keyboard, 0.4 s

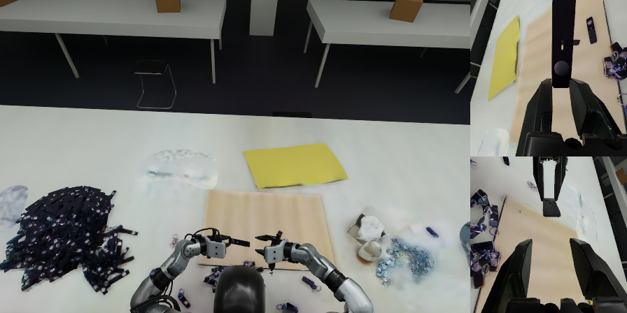R 98 856 383, -82 44 37, 1 -64 77, 37. L -8 886 407, 80 47 38, -1 63 -77, 17. Camera 1073, 1 73 69, 100 -2 0

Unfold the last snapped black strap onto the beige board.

L> a24 f83 w28 k23 q11 j13 x17
